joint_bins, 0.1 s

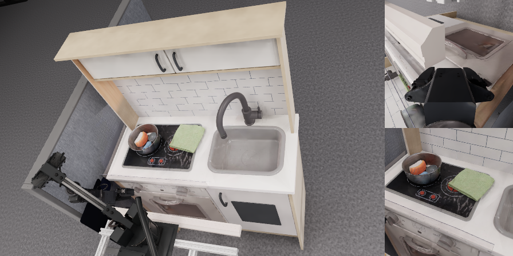R joints 72 42 29 -38 65 -88, 148 165 -46, 36 -69 -63, -3 67 -74, 50. Camera -183 -507 896, 51 41 -76, 25 -91 -32

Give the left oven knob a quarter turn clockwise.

129 137 124 122 135 129 250
